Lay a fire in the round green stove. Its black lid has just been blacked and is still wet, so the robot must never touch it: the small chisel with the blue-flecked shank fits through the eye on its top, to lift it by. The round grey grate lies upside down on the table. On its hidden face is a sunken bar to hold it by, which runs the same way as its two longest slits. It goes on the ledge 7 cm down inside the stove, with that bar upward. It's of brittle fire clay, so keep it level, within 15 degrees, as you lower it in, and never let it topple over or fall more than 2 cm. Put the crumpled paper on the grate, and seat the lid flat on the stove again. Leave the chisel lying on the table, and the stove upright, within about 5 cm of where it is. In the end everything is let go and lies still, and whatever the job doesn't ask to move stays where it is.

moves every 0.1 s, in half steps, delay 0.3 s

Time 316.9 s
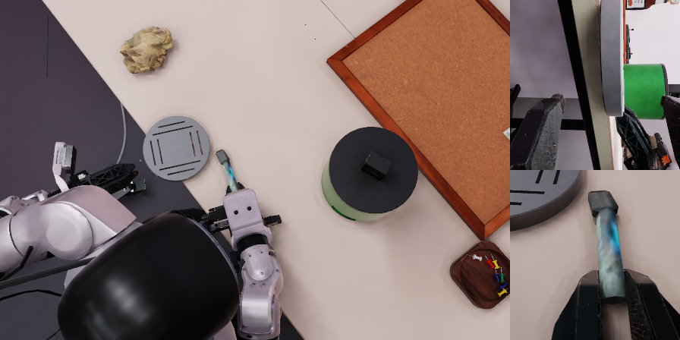C578 R493732292474546585596500530013e503712209 L453731299588512546514401499052e410683261

R498494499
R498486499
R501464498
R506444499503498502490
R532426484512490504490
R558418466520484507490
R580416452522486507490
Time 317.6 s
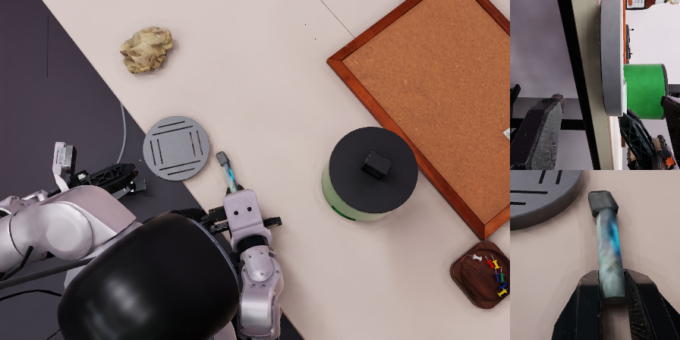C578 R493730291473547584595501530013e504712208 L453731299588512546514401499052e410683261

R585408456526488509490
R581420461521496505490
R576434464515504503490
R571442468512508501490
R572450466507516500490
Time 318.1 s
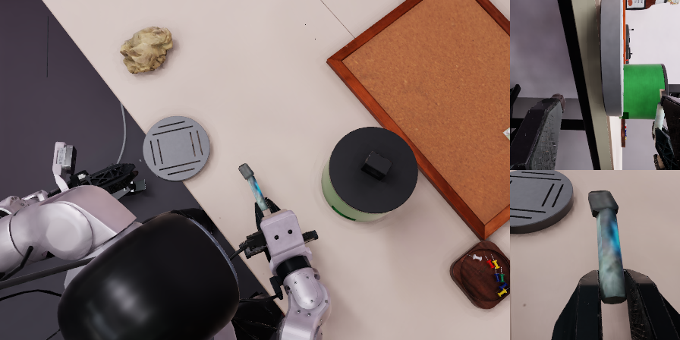C578 R506716282463538585592502539013e512709202 L453731299588512546514401499052e410683261

R575456466503524500490
R567462470501526498490
R563468475500532497490
R557474480497536498490
R544480488497528498490
